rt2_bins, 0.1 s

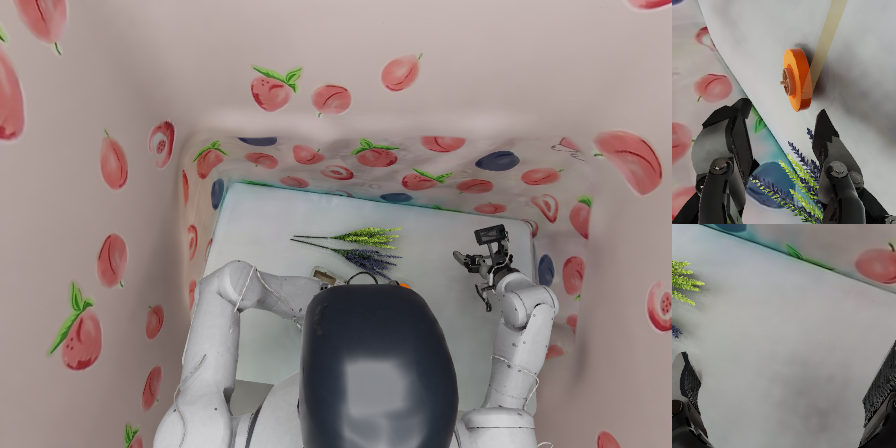R 459 -347 209, 78 22 -59, 27 -96 0, 121. L 369 -139 53, 28 -81 -52, -2 53 -85, 42. Camera 69 34 1273, 39 0 -92, 2 -100 1

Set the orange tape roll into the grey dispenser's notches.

0 128 128 128 128 128 128 0 128 127 126 128 128 131 167
